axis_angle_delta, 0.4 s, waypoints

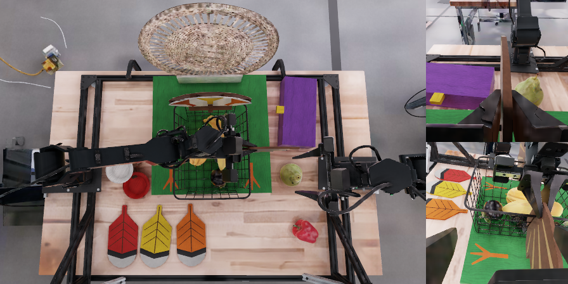R -3 -221 307, 0 88 -48, 99 7 13, 79. L 70 -118 240, 2 -92 -38, -100 -1 -1, 6. Camera -2 -3 920, 13 -1 -99, 0 -100 1

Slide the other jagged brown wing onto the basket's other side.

right position: 0.1 0.0 0.0; rotation: -0.43 -0.77 0.46 0.2; gripper: 8.0
left position: 0.0 0.0 0.0; rotation: 0.83 0.12 -0.54 0.6; gripper: 3.2
